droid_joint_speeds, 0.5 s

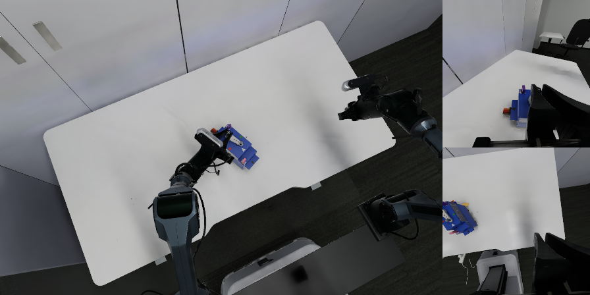R joints -8 80 -48 0 42 -1, 300 -343 277, 31 -5 -95, -11 -99 2, 16. L joints -19 137 -65 53 -58 -18, 420 7 160, 42 -86 -31, -89 -45 6, 14. Camera 132 192 1229, 23 -13 -96, -43 -90 2

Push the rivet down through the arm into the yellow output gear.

[0.00, 0.00, 0.00, 0.00, 0.00, 0.00, 0.83, 0.02, 0.11, -0.06, 0.02, -0.07, 0.08, 1.00]
